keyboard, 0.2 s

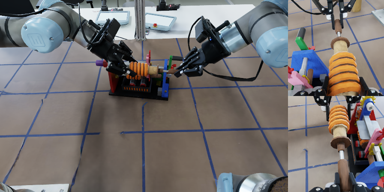R 114 392 446, -68 72 10, 15 0 99, 18. L -43 392 467, 75 66 -10, -20 9 -98, 48. Camera 612, -2 76 65, 100 2 0

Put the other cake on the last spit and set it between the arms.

R> d1 x17 L> d9 s1 x40
